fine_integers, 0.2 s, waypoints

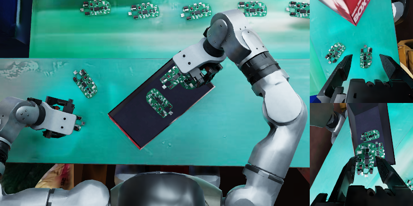R 272 -68 125, -44 33 -84, 82 52 -23, 43. L 169 254 67, -9 -35 -93, -97 26 -1, 65. Camera 154 -2 849, 8 4 -100, 0 -100 -4
27186,-6802,12463,-13127,-22019,-800,4299,16915,25439,6692,17238,-22520,3273,6464

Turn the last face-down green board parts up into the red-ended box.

27900,-7081,12151,-13150,-23049,23,3240,16422,25926,5245,17766,-23316,2007,6544
